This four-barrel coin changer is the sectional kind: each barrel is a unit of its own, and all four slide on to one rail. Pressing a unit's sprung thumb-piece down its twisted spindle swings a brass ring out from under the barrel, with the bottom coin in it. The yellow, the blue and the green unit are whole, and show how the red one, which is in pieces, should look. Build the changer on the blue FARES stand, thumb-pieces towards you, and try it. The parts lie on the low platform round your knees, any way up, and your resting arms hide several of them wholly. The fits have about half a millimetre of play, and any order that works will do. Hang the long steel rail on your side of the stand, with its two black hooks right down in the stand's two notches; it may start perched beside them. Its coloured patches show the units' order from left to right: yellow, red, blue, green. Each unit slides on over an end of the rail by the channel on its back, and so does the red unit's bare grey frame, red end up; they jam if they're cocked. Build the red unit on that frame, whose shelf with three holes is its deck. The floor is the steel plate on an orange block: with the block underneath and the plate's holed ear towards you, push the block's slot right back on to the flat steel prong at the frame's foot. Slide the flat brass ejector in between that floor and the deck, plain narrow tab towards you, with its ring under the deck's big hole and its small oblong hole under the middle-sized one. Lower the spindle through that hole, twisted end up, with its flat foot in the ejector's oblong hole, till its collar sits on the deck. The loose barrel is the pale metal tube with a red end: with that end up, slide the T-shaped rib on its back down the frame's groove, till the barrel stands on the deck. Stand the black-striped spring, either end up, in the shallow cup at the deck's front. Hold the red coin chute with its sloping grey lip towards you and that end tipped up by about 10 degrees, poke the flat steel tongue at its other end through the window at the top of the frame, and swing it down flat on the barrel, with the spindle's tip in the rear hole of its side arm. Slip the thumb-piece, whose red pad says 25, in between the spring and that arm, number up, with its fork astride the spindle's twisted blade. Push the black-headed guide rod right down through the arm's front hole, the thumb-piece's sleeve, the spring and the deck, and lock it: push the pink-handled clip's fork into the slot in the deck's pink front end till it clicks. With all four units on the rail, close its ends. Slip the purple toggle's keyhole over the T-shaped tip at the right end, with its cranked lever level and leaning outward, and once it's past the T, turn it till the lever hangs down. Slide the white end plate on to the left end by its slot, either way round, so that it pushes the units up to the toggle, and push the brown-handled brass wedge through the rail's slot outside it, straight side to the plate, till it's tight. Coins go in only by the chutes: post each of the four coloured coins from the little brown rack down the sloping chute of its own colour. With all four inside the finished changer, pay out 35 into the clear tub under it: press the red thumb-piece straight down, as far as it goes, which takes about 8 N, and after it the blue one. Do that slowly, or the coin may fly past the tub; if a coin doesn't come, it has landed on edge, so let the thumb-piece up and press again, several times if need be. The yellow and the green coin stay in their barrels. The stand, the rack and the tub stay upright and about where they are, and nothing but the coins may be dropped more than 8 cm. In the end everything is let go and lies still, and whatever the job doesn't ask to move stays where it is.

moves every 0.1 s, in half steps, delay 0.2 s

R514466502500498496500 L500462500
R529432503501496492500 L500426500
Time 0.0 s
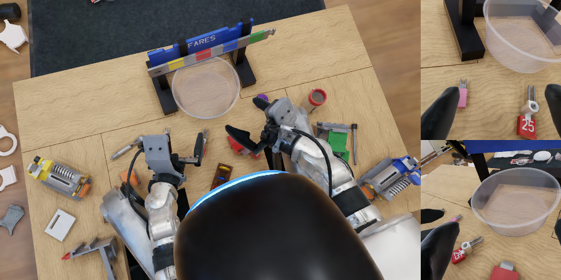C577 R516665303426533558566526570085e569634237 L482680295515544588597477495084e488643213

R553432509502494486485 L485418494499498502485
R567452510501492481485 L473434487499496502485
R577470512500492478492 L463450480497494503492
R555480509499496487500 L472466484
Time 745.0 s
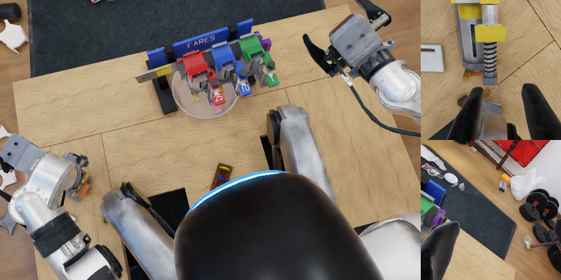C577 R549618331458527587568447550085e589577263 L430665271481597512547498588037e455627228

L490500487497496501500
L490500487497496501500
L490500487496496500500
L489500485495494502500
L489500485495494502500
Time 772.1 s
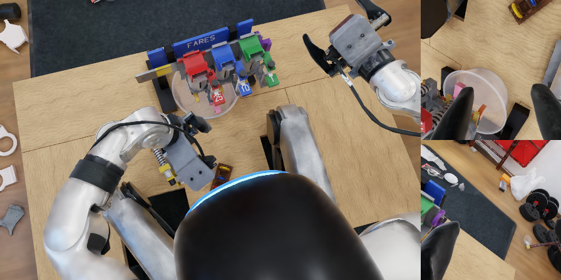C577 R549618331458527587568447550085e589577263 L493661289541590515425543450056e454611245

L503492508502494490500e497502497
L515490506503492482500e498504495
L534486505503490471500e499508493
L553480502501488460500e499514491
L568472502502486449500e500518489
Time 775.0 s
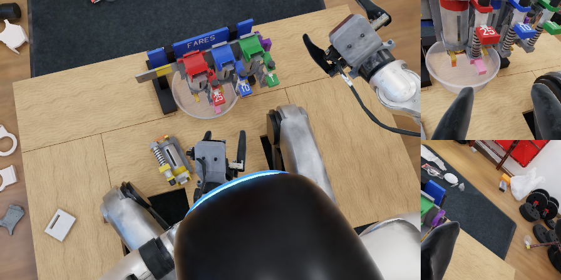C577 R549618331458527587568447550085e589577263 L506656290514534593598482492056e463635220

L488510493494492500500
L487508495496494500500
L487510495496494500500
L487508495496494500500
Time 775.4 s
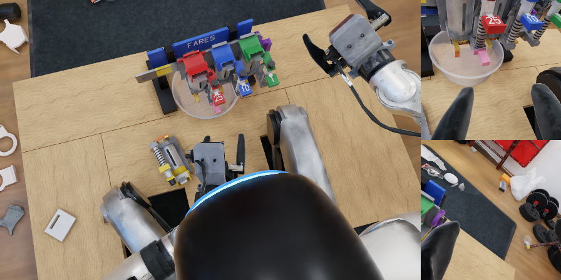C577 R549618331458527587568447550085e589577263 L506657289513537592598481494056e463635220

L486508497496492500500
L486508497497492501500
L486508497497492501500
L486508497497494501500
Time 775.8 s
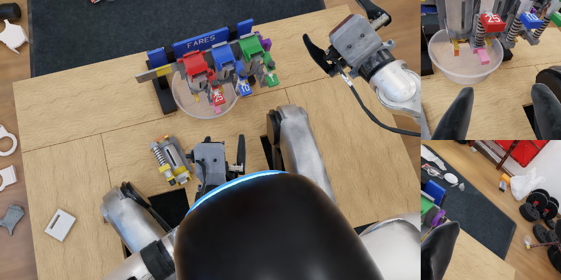C577 R549618331458527587568447550085e589577263 L506657288513537592598481494056e463635220

L486508497497494501500
L486508497497494501500
L486508497497492501500
L486508497497492501500
L487506499497494501500
L490504498
L490506498
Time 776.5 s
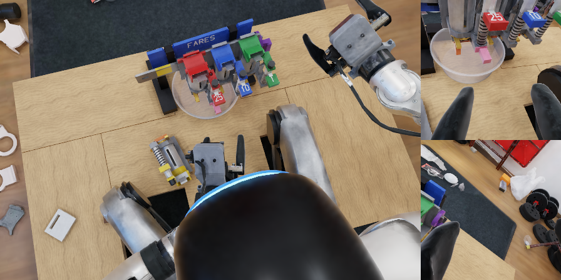C577 R549618331458527587568447550085e589577263 L506657288512538592598481495056e464636219

L490504498
L490504498
L492504499
L492504499
L492504499
L492504499
L490504498
L490504498
L492504499
L492504499
L490516487489488495500e506506490
L488540456463472489500e521514474
L489558426441460485500e533520462
L495548427445466486500e531518465
L495526455468482493500e517508479
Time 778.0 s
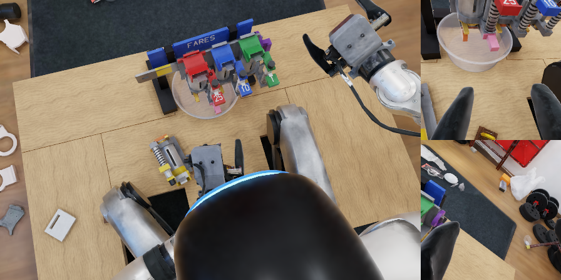C577 R549618331458527587568447550085e589577263 L505663282504553585597476511056e466637217

L493512480487492499500
L494508489496496500500
L495508491
L495506491
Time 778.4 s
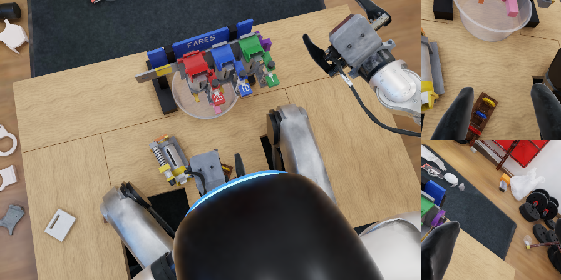C577 R549618331458527587568447550085e589577263 L505665277500563578595475520056e469639214

L494506493
L494506493
L494506493
L494506493
L494506493
L496504494
L497502497
hold
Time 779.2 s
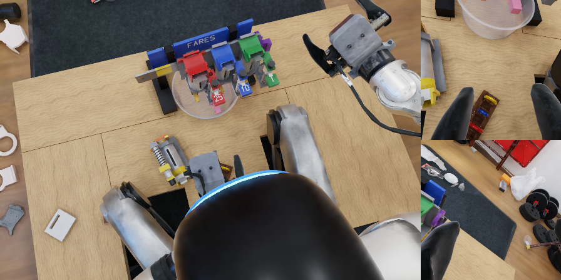C577 R549618331458527587568447550085e589577263 L505666277499563577595475521056e469639213

hold
L492510493496492498500e510504487
L475530477488472497500e532510459
L456548460479456498500e553512435
L452548459480458502500e549506442
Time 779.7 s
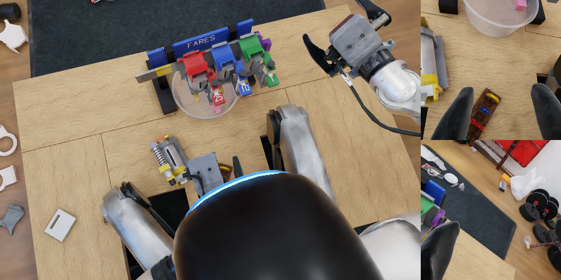C577 R549618331458527587568447550085e589577263 L503669273493567574591474532056e472639209

L464528477489476506500e525502469
L483510493496492505500
L498504499
L503504497
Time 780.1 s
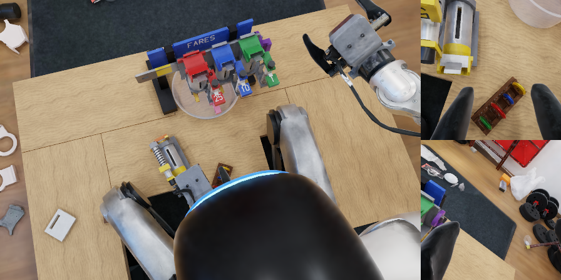C577 R549618331458527587568447550085e589577263 L497673270482571567586478547056e477640203

L506504496
L506504496
L506504496
L506504496
L506504496
L503504497
L503504497
L503504499
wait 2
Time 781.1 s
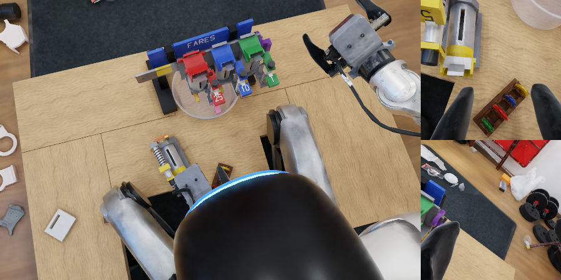C577 R549618331458527587568447550085e589577263 L497673270481572567586479547056e477640203

hold
L483506484496498509500e499496487
L446514456487492527500e501490466
L431514446483490536500e502488458
L449502471491492527500e502492475
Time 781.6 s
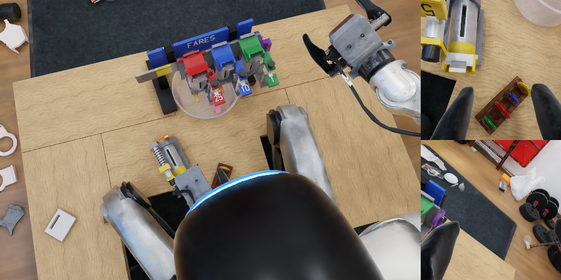C577 R549618331458527587568447550085e589577263 L493676264474574562586489550056e477640201

L477494493499496513500
L491494501
L496496498
hold
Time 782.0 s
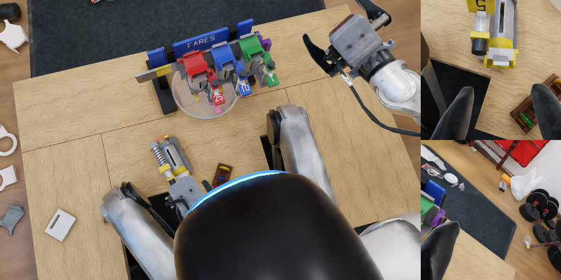C577 R549618331458527587568447550085e589577263 L489676262467573560586497552056e477639198

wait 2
L497494501501504503500e499498497
L492490503501510509500e497498497
L490488504502512512500e495498496
L492492503501508509500e496498498
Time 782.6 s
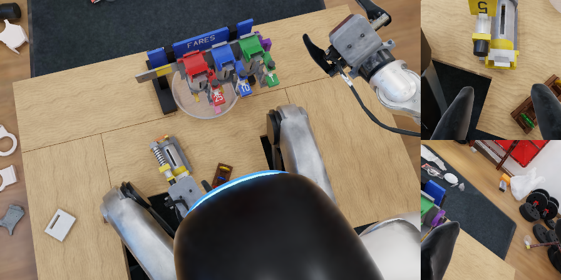C577 R549618331458527587568447550085e589577263 L489675262467572560586498550056e477639197

L497496503
hold
hold
hold
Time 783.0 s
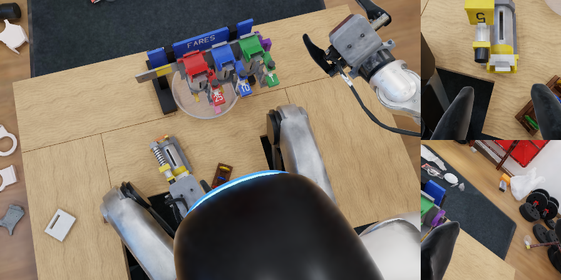C577 R549618331458527587568447550085e589577263 L488674262466571562588501547056e477638197

L493510512504500500500
L490518520506500500500
L487526521506498500500
L490518513
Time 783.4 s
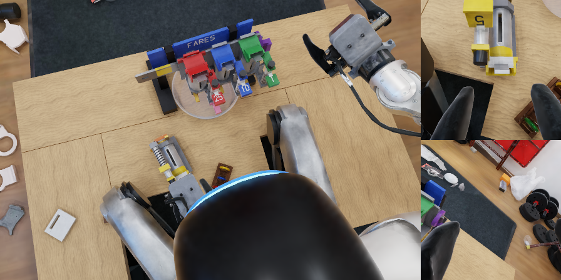C577 R549618331458527587568447550085e589577263 L487675264466570563588500547056e477638198

L491514511
L493512512502500501500
L493514512
L494512508
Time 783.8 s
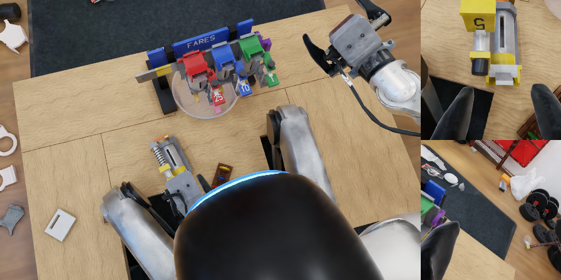C577 R549618331458527587568447550085e589577263 L485678267466569564588500547056e477639199

L494512508
L494512508
L494514510
L495510507
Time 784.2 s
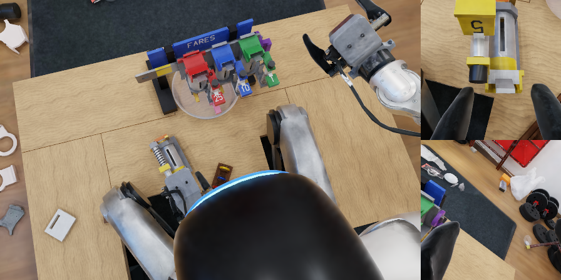C577 R549618331458527587568447550085e589577263 L485680268466568565588500547056e477639200

L497506503
hold
hold
hold
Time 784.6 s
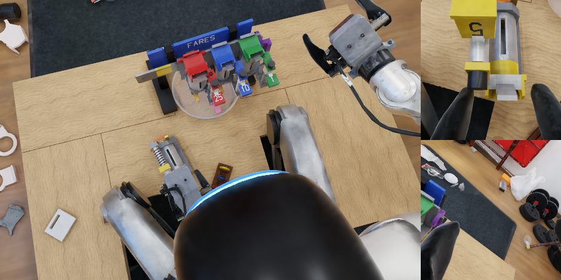C577 R549618331458527587568447550085e589577263 L484681269466568564588500547056e477640201

L500502500500500500460
L500502500500500500460
L500502500500500500460
L500500500500500500467
L500500500500500500467
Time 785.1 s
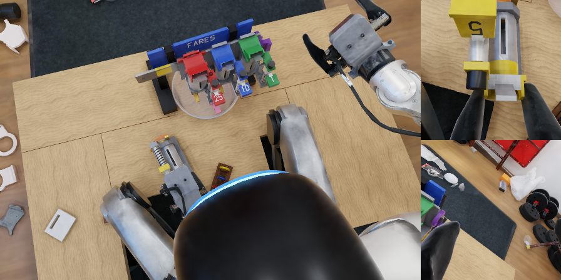C577 R549618331458527587568447550085e589577263 L484681269466568565588500547034e477640201

L500502500500500500467
hold
hold
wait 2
L500474500
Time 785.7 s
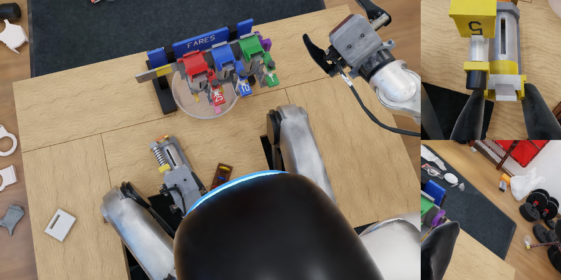C577 R549618331458527587568447550085e589577263 L484681269466568565588499547034e477640201

L500446500
L502420501
L500410506507498499490
L500438506507498499490
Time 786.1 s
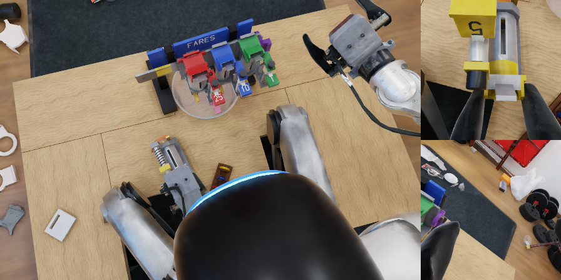C577 R549618331458527587568447550085e589577263 L485673268466570563588501547034e476639201

L500466506
L498484506
L496488505
L495488507
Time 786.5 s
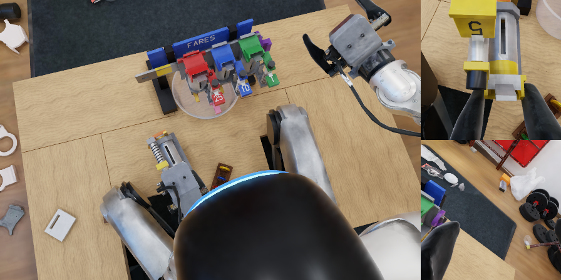C577 R549618331458527587568447550085e589577263 L485669268466569564588500547034e475639201

L497488507
L498488506
L498488506
L498488506
L498488506
L498488506
L498490506
L498494506
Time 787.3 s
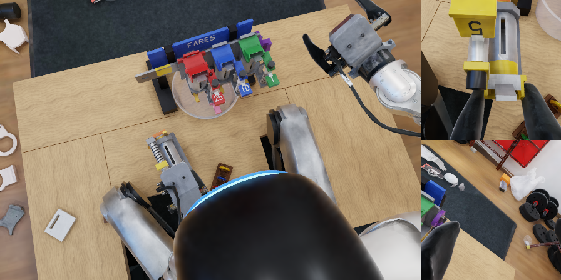C577 R549618331458527587568447550085e589577263 L485668269466569564588499547034e475639201

L498496504
hold
hold
hold
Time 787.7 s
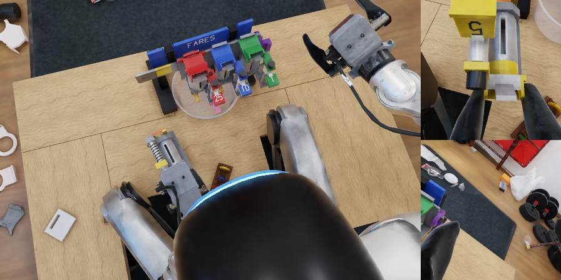C577 R549618331458527587568447550085e589577263 L485667269466568565588499547034e475639202

hold
L497490501
L497482501
L500486500
L503494499
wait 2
